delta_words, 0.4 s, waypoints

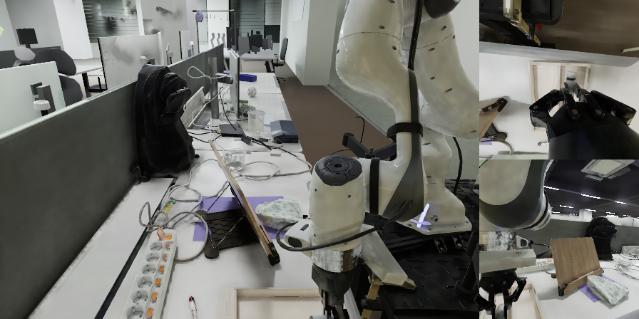R 183 536 431, 10 99 3, 1 3 -100, 22. Camera 604, 0 40 92, 100 0 0

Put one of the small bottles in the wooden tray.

R left 11 down 31 near 16 tipnear 2 cw 1 close 21
